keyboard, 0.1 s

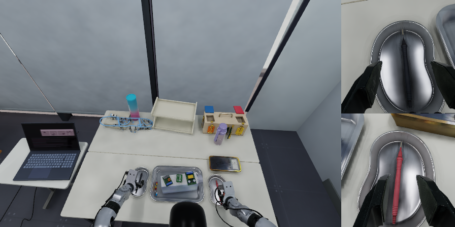R 280 995 341, -9 67 74, 99 -1 13, 35. L -197 994 401, 19 70 69, 96 0 -26, 67. Camera 1052, 0 73 68, 100 0 0

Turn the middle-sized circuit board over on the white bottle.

R> d4 r17 w1 i3 q6 j2 L> d9 r21 s1 i1 e6
